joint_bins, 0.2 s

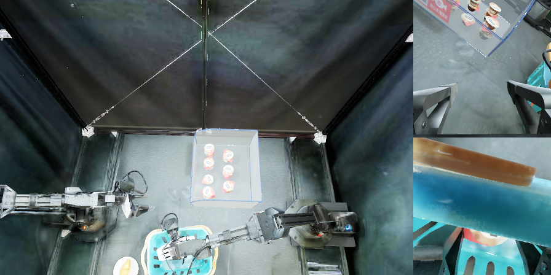R joints 14 45 -33 -10 68 87, -124 102 25, 11 19 -98, 36 -92 -14, 48. L joints 11 -47 78 6 2 -36, 49 215 115, 15 -83 -53, -79 -42 43, 62. Camera -221 -13 1238, 46 0 -89, 3 -100 1

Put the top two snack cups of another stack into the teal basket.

128 125 121 129 138 126 198 128 128 128 128 128 128 255
